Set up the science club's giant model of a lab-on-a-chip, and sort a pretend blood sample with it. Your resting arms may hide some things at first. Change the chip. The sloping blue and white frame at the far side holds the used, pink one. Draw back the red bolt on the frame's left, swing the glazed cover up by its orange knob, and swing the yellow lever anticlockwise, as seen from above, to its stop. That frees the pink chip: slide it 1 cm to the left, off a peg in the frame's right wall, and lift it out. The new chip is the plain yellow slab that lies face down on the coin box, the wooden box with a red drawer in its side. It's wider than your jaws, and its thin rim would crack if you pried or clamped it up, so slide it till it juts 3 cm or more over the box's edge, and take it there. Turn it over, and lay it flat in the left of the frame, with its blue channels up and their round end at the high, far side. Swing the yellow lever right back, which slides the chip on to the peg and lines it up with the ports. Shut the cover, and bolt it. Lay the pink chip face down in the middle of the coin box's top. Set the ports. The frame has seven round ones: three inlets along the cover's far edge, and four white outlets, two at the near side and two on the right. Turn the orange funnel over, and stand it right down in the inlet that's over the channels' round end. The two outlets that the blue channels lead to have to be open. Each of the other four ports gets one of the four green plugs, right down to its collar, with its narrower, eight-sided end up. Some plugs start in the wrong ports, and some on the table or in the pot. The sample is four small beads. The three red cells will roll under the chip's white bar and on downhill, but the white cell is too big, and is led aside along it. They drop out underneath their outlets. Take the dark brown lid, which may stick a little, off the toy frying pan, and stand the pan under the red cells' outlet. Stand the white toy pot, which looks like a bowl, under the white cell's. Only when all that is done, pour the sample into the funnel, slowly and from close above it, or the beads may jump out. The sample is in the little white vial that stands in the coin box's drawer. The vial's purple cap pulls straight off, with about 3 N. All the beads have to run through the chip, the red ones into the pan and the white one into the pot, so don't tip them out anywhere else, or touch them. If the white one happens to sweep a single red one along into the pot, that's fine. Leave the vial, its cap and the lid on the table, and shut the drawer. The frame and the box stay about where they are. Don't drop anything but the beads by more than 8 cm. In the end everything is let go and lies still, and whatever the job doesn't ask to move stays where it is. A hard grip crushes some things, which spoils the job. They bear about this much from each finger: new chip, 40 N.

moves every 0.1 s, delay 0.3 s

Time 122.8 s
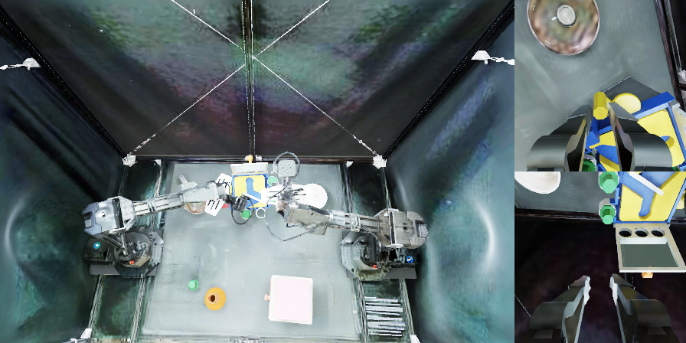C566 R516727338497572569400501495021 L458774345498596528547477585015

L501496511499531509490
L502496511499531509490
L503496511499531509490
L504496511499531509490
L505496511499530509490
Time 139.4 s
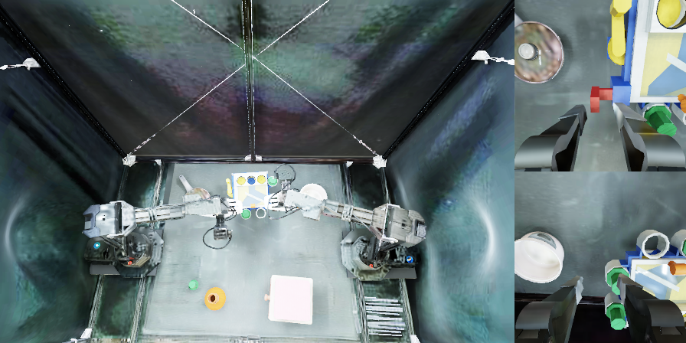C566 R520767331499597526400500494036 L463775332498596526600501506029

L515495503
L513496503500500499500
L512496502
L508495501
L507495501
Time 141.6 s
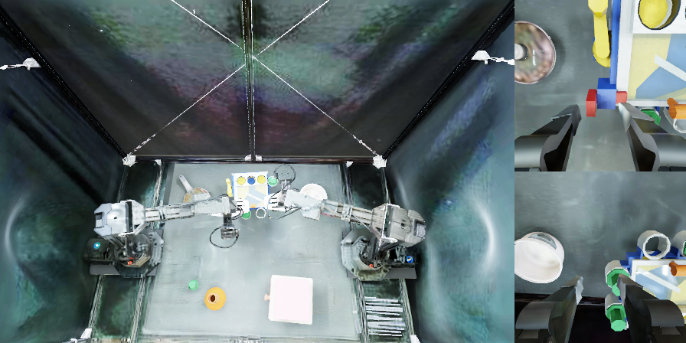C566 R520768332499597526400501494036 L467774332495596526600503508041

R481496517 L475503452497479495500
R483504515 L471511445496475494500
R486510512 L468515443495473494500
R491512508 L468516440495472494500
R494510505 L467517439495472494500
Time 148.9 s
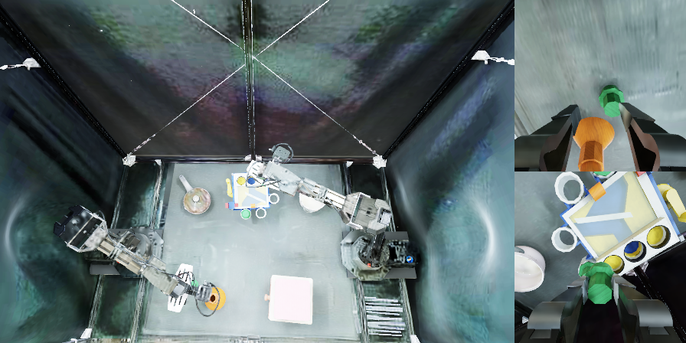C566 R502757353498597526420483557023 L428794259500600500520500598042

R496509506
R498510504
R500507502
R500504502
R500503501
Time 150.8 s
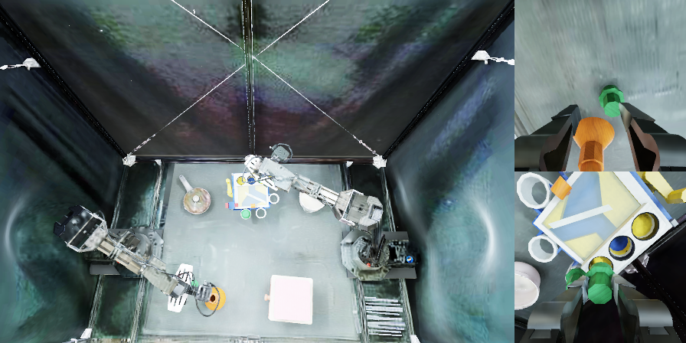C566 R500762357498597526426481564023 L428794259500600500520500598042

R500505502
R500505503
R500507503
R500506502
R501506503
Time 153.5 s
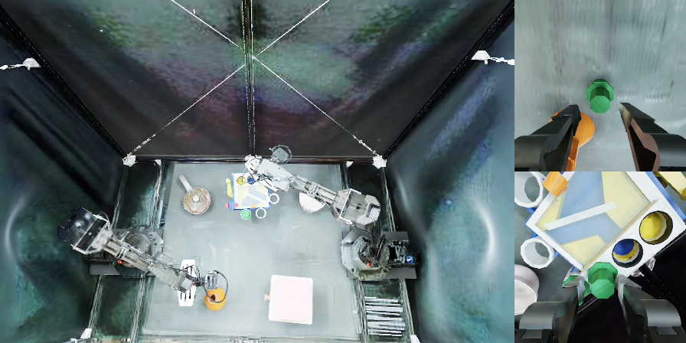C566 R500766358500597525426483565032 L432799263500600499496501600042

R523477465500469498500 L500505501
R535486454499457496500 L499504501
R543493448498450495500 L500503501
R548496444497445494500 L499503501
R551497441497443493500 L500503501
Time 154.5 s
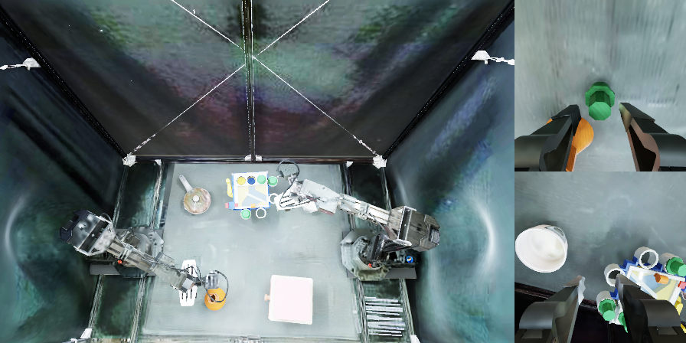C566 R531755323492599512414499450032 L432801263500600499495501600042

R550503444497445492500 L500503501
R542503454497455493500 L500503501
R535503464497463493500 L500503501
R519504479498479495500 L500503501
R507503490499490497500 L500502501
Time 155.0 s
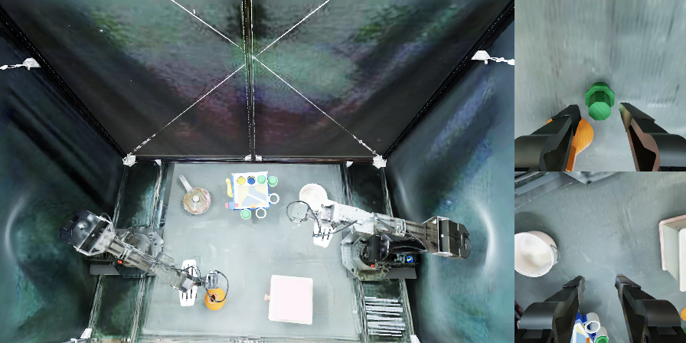C566 R553755300497600503480502402032 L432801263500600499495501600042

R501503495499497498500 L500502501
R500503497
R499503497
R499503497
R499503497
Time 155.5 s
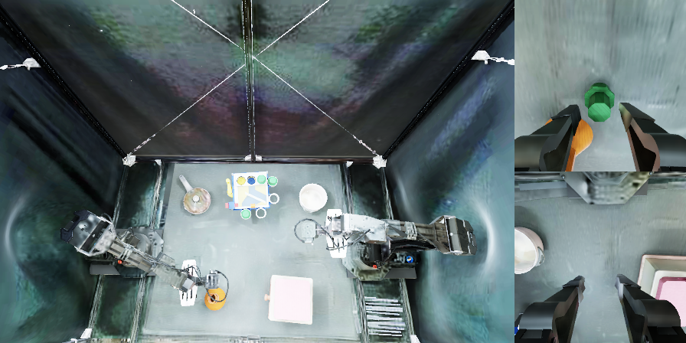C566 R559755296500600501497501400032 L432802263500600499494501600042

R499503497
R499503497
R499502497
R498502497
R499502498
R499502498
R499501498
R499501498
R499501498
R499501499
hold
hold
hold
R499501498
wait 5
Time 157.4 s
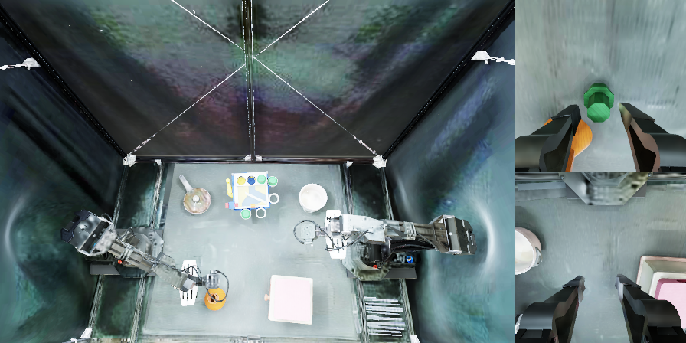C566 R558756295501600501498501400032 L432802263500600500494500600042

L500502500500500500486
L500505500500500500486
L500508499500500500491
L499509501
L498509501
L498510501
L498510501
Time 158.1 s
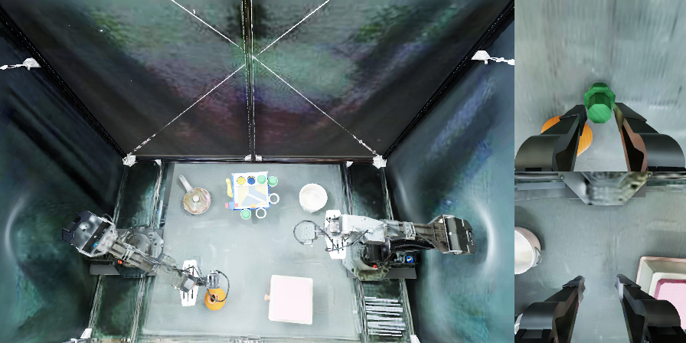C566 R558756295501600500498500400032 L433803263500600499494501600028

L498510501
L500500500
L500500500
L499501500
L499500500
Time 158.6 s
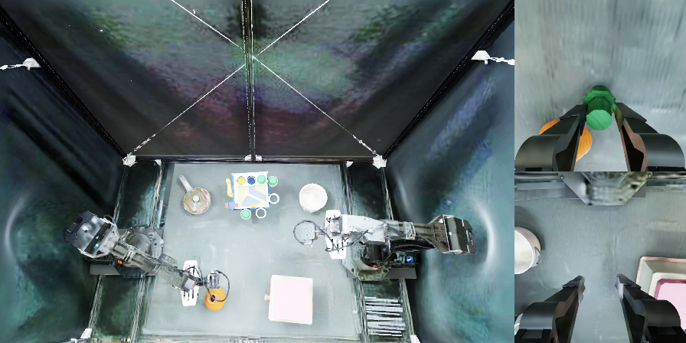C566 R558756295501600500498500400032 L433805263500600499494501600028

L499499500
L498498501
L499497501
L500496500
L501497499
L502497499
L502497498
L502497498
L502497498499500499472
L502497498499500499472
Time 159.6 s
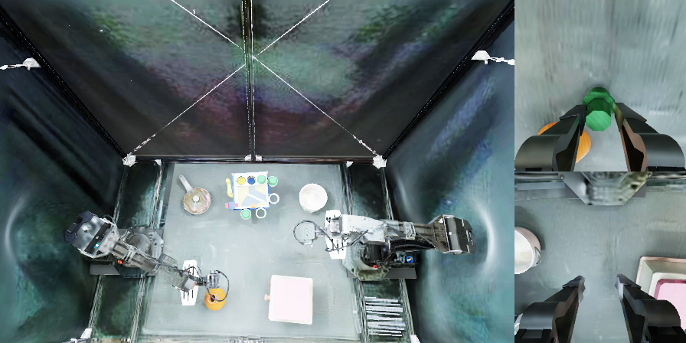C566 R558756295501600500498500400032 L432805263499600500494500600028

L503497498499500499478
L503497499499500499478
L502497499500500499478
L502494498
L502490498
L504482500499503499490
L507475502499505498490
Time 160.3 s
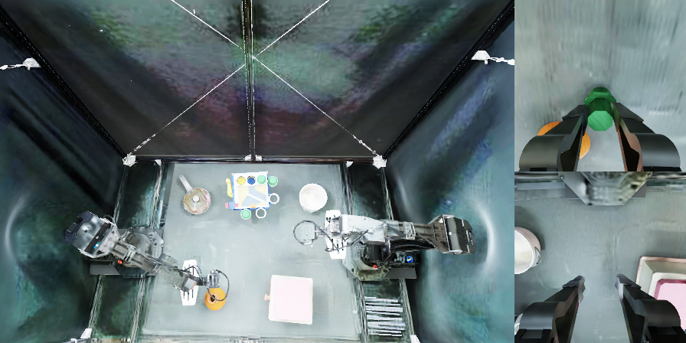C566 R558756295501600500498500400032 L432805264498600500494500600023

L512469512499512499490
L516465521500517500490
L522461533500525502490
L526458541500531502490
L529455549500535502490
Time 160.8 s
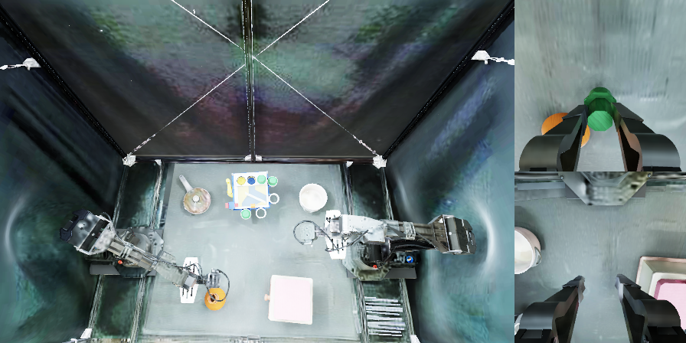C566 R558756295501600500498500400032 L434796268497600501507499600023

L530453552501537502490
L531454555502539503490
L531457556502540504490
L532461557502541504490
L533462559502541504490
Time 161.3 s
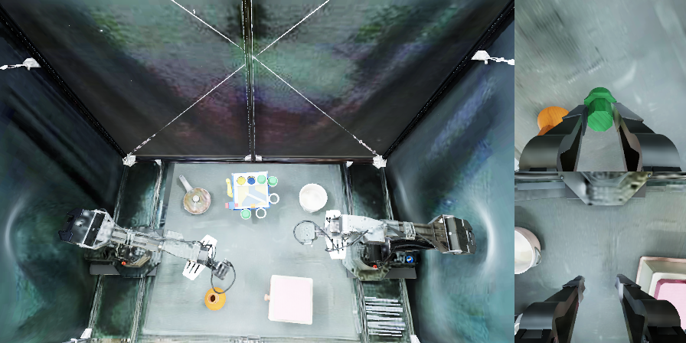C566 R558756295501600500498500400032 L446779289493600506560500580023

L534466560502542504490
L533469561503543504490
L534472562503544504490
L535474563503544504490
L535478564503544504490
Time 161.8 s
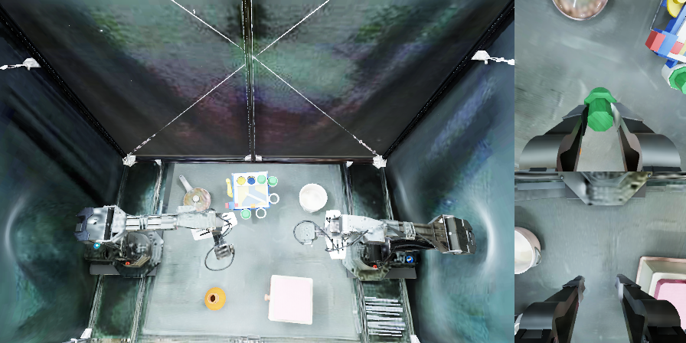C566 R558756295501600500498500400032 L460764316492599515597505525023

L535480565503544504490
L531485559503540504490
L527488553503536503490
L519494537503525501490
L513498525502516500490
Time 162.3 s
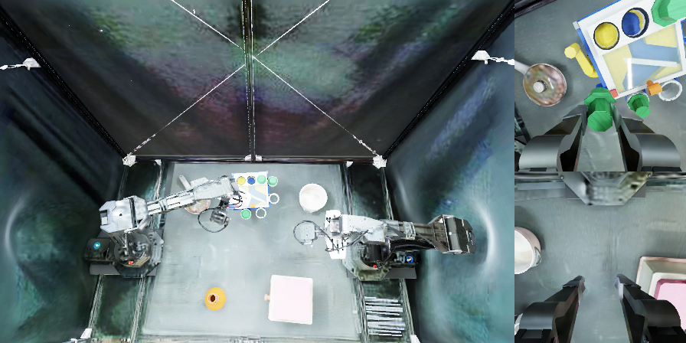C566 R558756295501600500498500400032 L474757344496597523589514456023

L508504512501508500490
L505507505500504500490
L502506502
L500507501
L499504499
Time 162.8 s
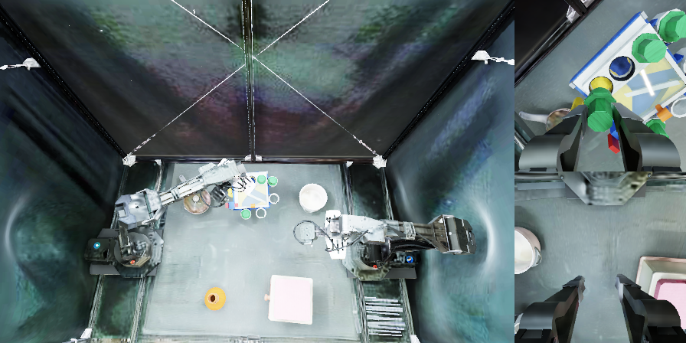C566 R558756295501600500498500400032 L479760355499597525576517437023

hold
L499498498
L499497498
L500496498
L500496498
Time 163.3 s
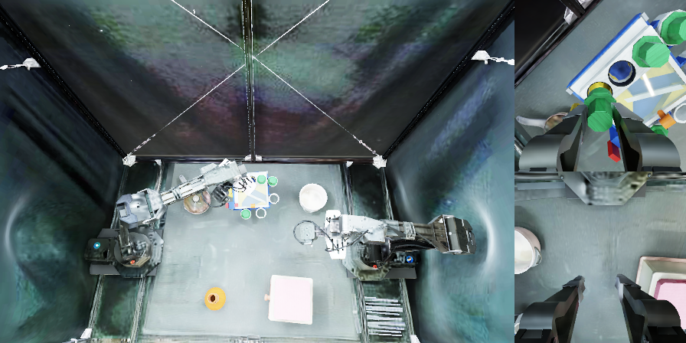C566 R558756295501600500498500400032 L479762356499597525575517437023

L499496499
L500496499
L500497498
L500496498
L500496499
L500496498
L500496499
L500496498
L500496498
L500496498
L499496499
L500497499
L500496499
L499496499
L500496499
L499496499
L499497499
L499497499
L500496499
L499499499
L499502500501500500490
L499504500
L499504501
L499505501
L499506501
L499503501
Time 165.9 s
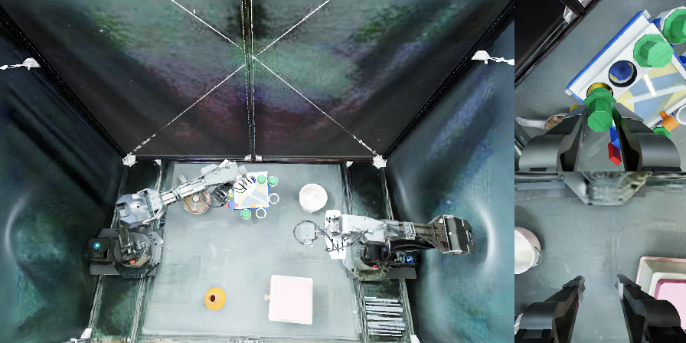C566 R558756295501600500498500400032 L479764356499597526575518436023

L499503500
L500504500
L499504500
L499505501
L500506501
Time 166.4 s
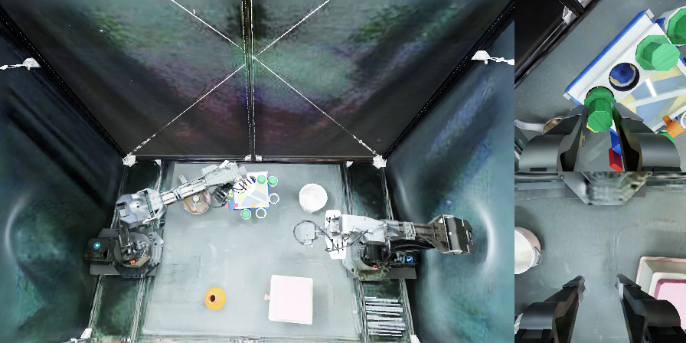C566 R558756295501600500498500400032 L479767357499597526575518436023

L500507501
L500508502
L500508502
L500507502
L500505501
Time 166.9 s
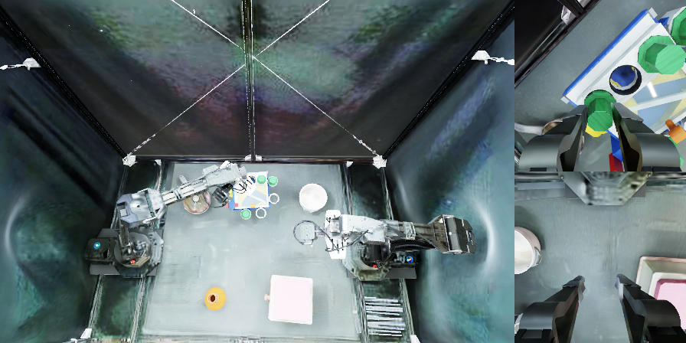C566 R558756295501600500498500400032 L480769358499597526575518436023

L500500500
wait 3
L500501500500500500514
L500500500500500500512
L500501500500500500509
hold
hold
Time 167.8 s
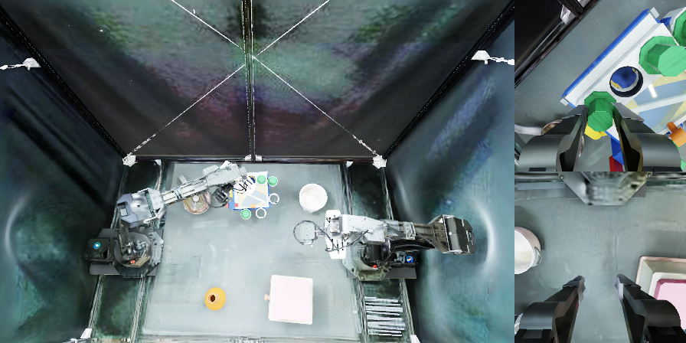C566 R558756295501600500498500400032 L480770358500597526575518436033

hold
L499495499
L499489498
L500480495
L502470493
L504469486
L505471480
L507483469
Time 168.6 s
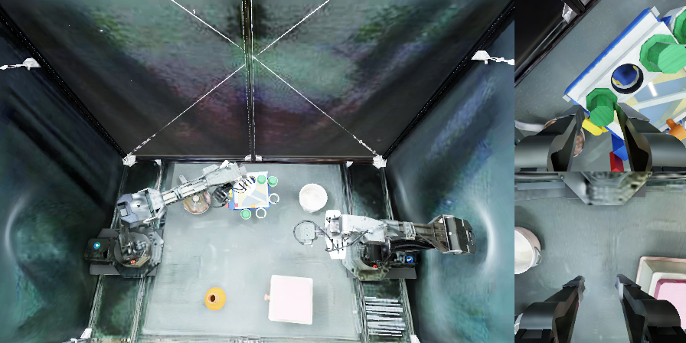C566 R558756295501600500498500400032 L479766357498597526575518437033

L509490460
L509504448500501498500
L509514440
L508518440
L508519443500502499500
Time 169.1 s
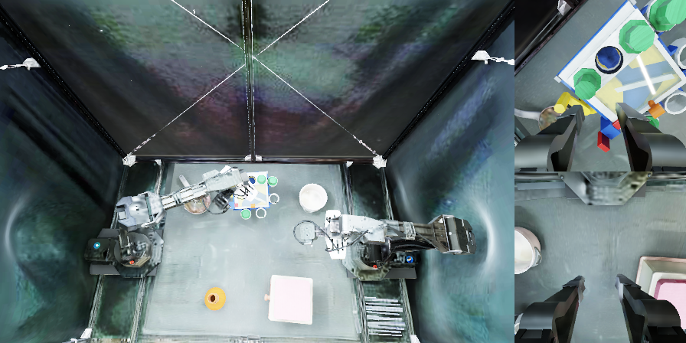C566 R558756295501600500498500400032 L481764346497597525576519438033

L505515459
L503513472
L501510487
L500509496
L500508499
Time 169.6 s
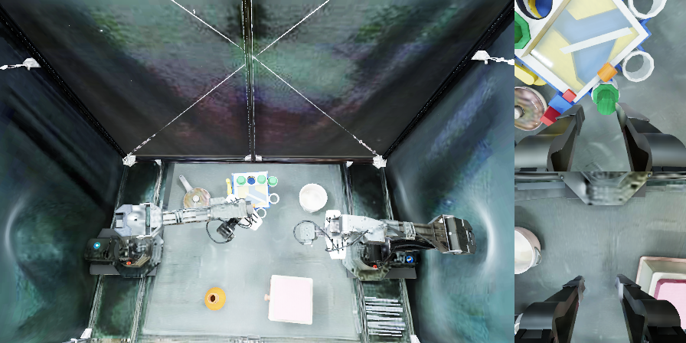C566 R558756295501600500498500400032 L484774325497597525575519437033

L500507500
L500507500
L500506501
L500503500
L500502500
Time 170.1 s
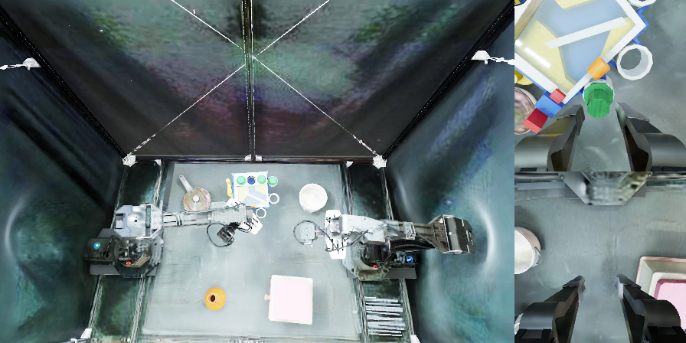C566 R558756295501600500498500400032 L484778325498597525575518436033

hold
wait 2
L499503500500500501494
L500506502501500501494
L500507502
L500508503
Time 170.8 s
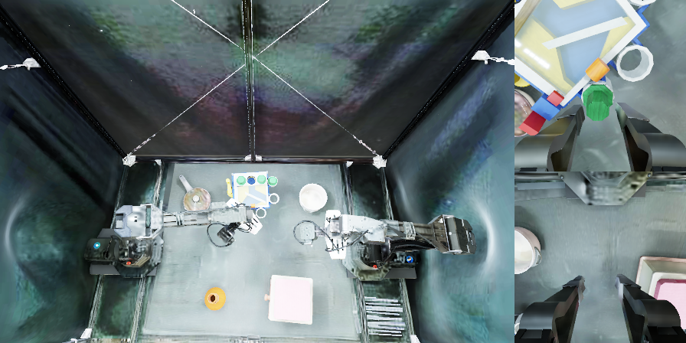C566 R558756295501600500498500400032 L484779325498597525575518436032

L499509503
L499509503
L500508503
L500500500
L500500500
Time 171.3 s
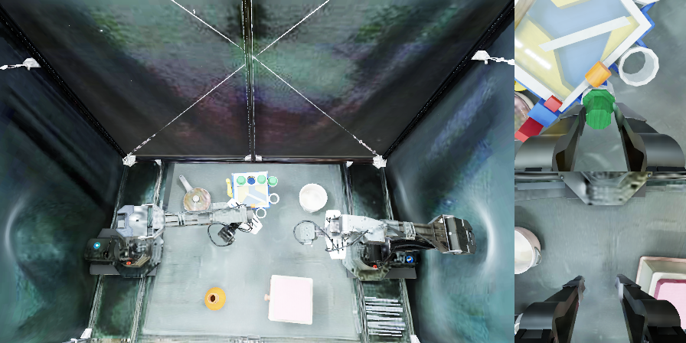C566 R558756295501600500498500400032 L484782326498597526575519436028

L499501500
L499499500
L499498500
L500497500
L499497499
L500496499
L501495499
L501495499
L502495498
L503495499
L503495498
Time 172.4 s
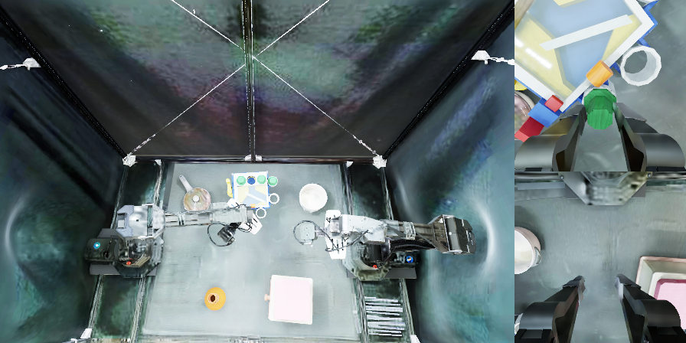C566 R558756295501600500498500400032 L483782326497597526575520436028

L503495499500500499472
L503495499500500499472
L504495498500501498478
L503496499500500498478
L503496499500500499478
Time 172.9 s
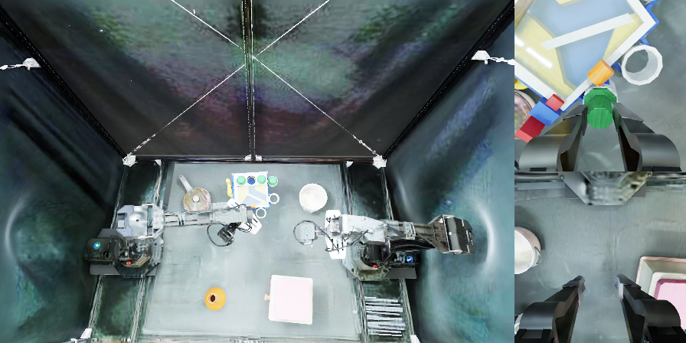C566 R558756295501600500498500400032 L483782326497597526575520436023

L502493497
L503490497
L504485496
L503481494
L504474493
L504469492
L502466493501497497490
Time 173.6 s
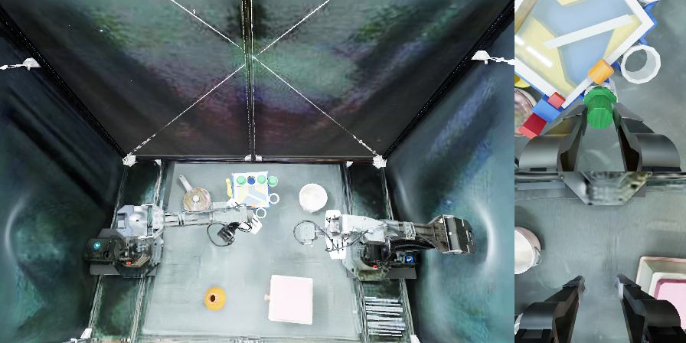C566 R558756295501600500498500400032 L483780326496597526575520437023

L501463493501493495490
L505464492501483491490
L509466492501474489490
L522476492501466487490
L533486492501461486490
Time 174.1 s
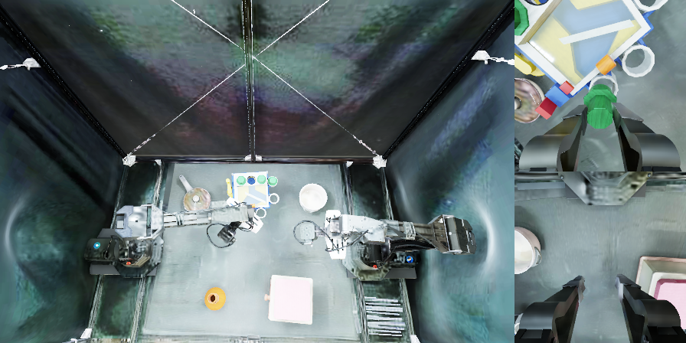C566 R558756295501600500498500400032 L483771324495596526582519446023

L537500493500466488490
L537507496500472490490
L528510499500483494490
L519510500500491496490
L510507500500497497490
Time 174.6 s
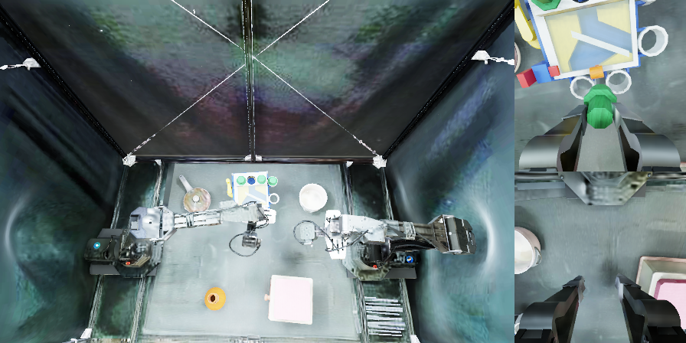C566 R558756295501600500498500400032 L495768324497597526600503498023

L505506500
L504504501
L502505501
L501502501
hold
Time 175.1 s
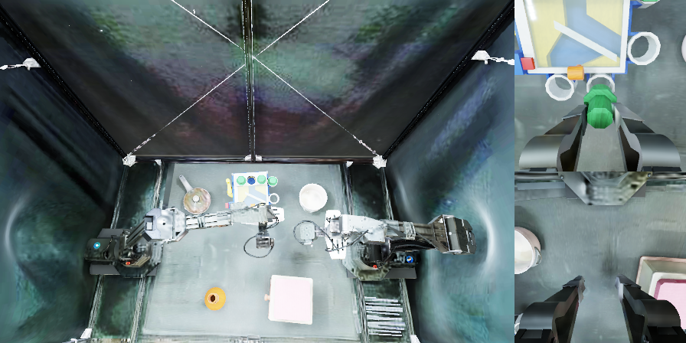C566 R558756295501600500498500400032 L499773324498597526600501506023

L500497499
L500497499
L501497499
L501497499
L501497499
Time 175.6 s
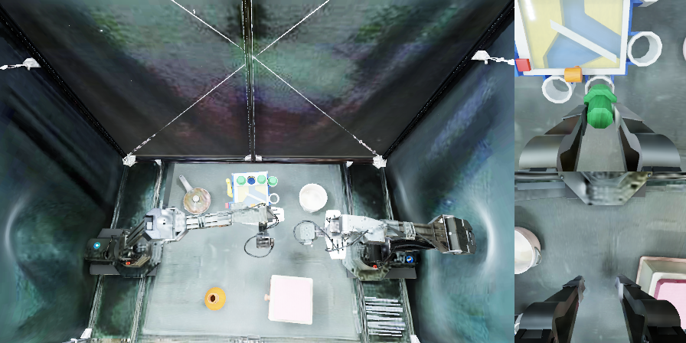C566 R558756295501600500498500400032 L499774325498597526600501506023

L501497499
L501496499
L501497499
L501496499
L501496499
L501496499
L501497499
L501497499
L501497499
L501496499
L500497499
L501497499
L501497499
L501496499
L501496499
L501496499
L501496499
L500498499
L500500500
L498502502
L498505502
L498505503
L498502503
L498502503
L498503504
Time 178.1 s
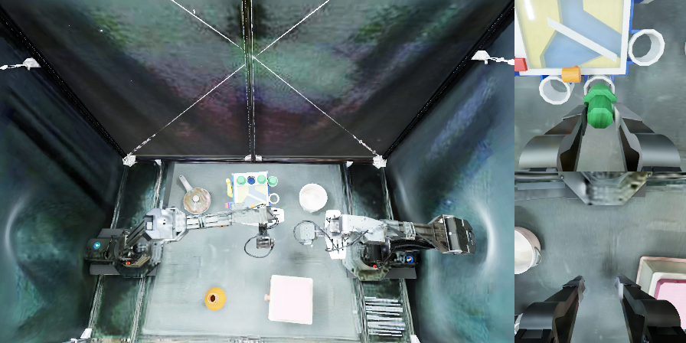C566 R558756295501600500498500400032 L500777325498597525600500505023

L498502503
L498503502
L499504502
L499503502
L499503502
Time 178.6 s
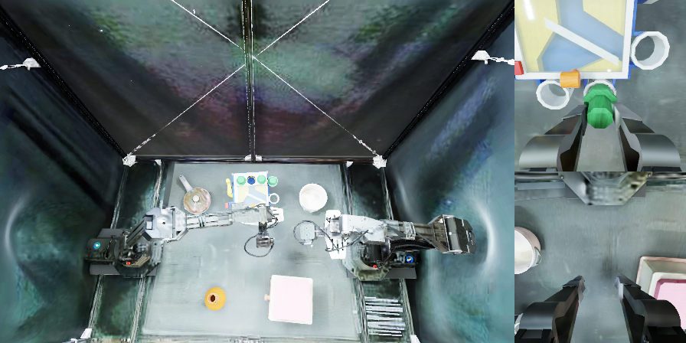C566 R558756295501600500498500400032 L499779326498597526600501506023

L500505502
L500505503
L500506503
L500508503
L500509503
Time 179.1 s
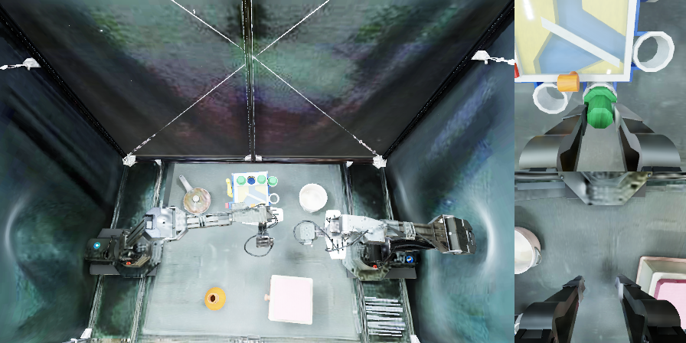C566 R558756295501600500498500400032 L499781326498597525600500506023

L500507503
L500505503
L500500500
L500500500
hold
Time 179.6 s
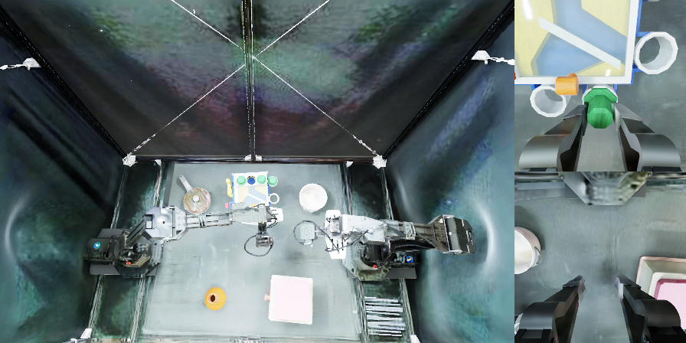C566 R558756295501600500498500400032 L499782327499597525600500506023

hold
L500500500500500500514
L500500500500500500512
L500500500500500500509
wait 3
L500495499
L500489497
L501479494
L501472492
L498469490
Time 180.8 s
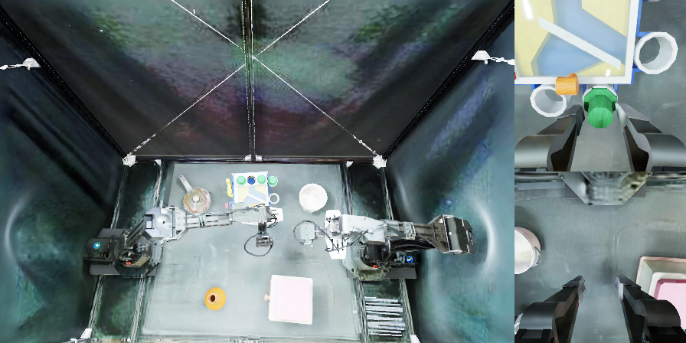C566 R558756295501600500498500400032 L499781327498597525600500506034

L494470487500499499500
L483474487500497498500
L475478487500494497500
L460487486499491497500
L449495484499489497500
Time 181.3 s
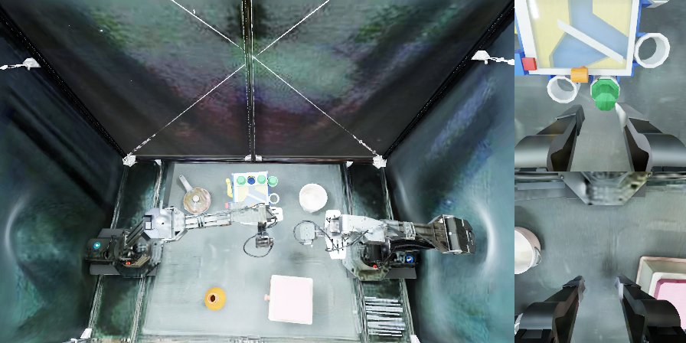C566 R558756295501600500498500400032 L496772324496597525600501509034

L439500481499485497500
L434502478499482497500
L435506472498476497500
L438508467497471496500
L450511460497463496500
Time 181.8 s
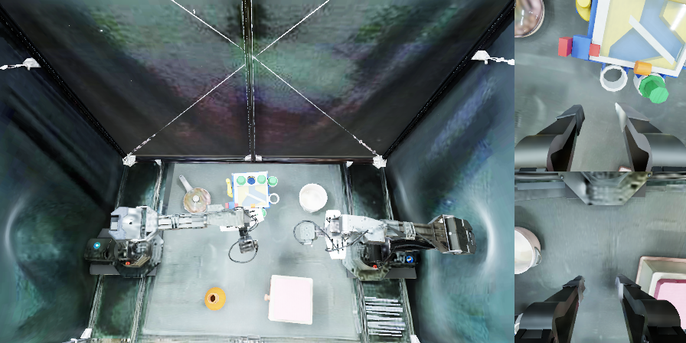C566 R558756295501600500498500400032 L474770318496597523595497532034

L462512455496457495500
L478514450496452495500
L489514448496450495500
L502514447496449494500
L511514447495448494500
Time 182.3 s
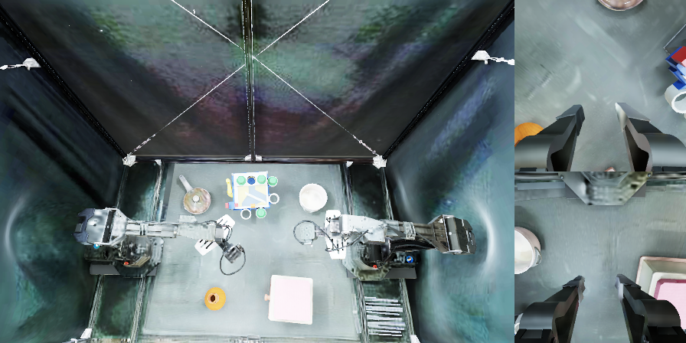C566 R558756295501600500498500400032 L455773301493599514557492582034

L519516448495450495500
L526514450496452495500
L525512458497461496500
L522510466497469497500
L514507480498483498500
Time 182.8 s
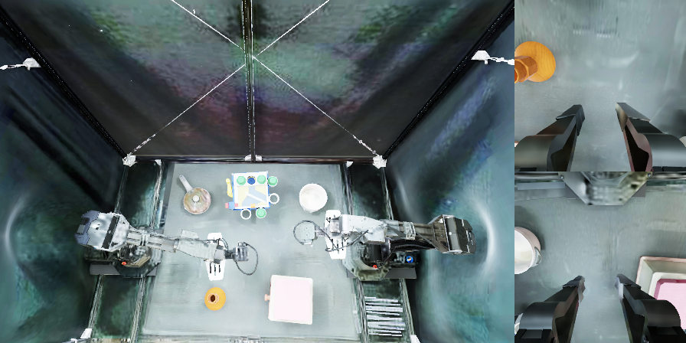C566 R558756295501600500498500400032 L459777279497600502476497597034

L508505491500494499500
L504504497
L502504498
L502504498
L502504499
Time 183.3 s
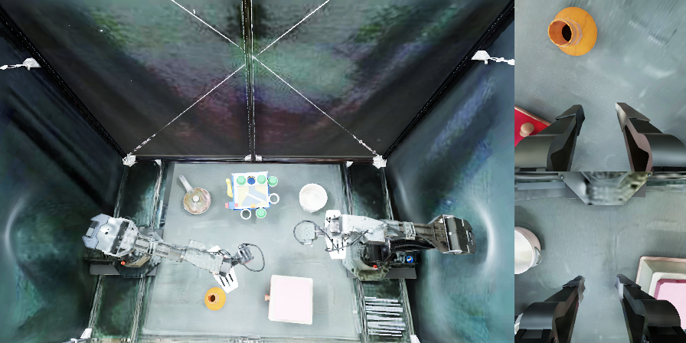C566 R558756295501600500498500400032 L464779271500600499450501587034

L502504499
L502504499
L502504499
L502503498
L501501499
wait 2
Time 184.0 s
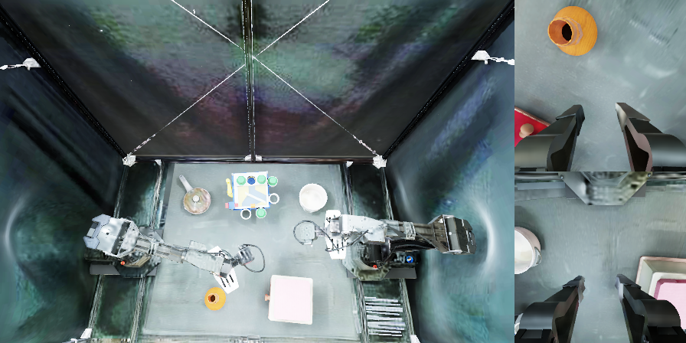C566 R558756295501600500498500400032 L465780270499600499450500587034

hold
L495501490500495500516
L490502480500491500516
L481504467500485500510
L473505459500481501500
L472506460500482501500
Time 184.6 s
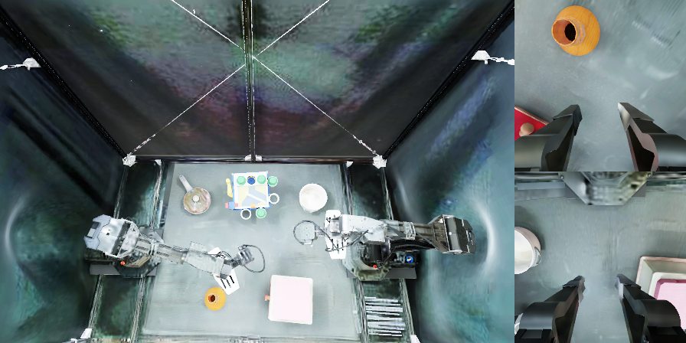C566 R558756295501600500498500400032 L464780267500600499445501584048

L474508466500484500500
L481511479500490500500
L488513489500494500500
L493516498
L494518501
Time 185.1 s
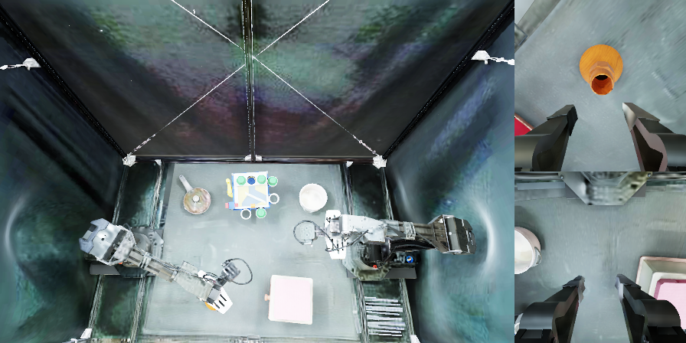C566 R558756295501600500498500400032 L455784251500600499426500567049

L495520502
L495521502
L495519503
L494516503
L494511503
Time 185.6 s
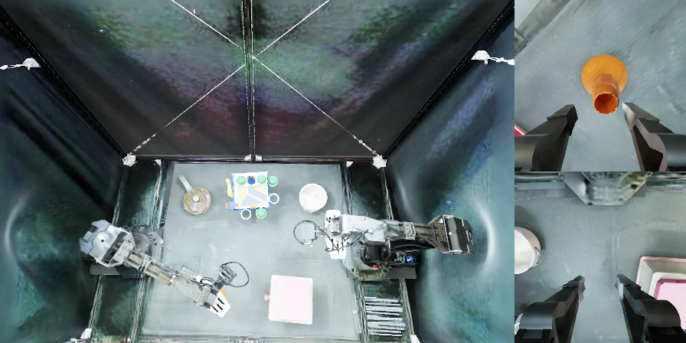C566 R558756295501600500498500400032 L455790250501600499424502565049

L495507502
L494506503
L495505503
L495505502
L495505503
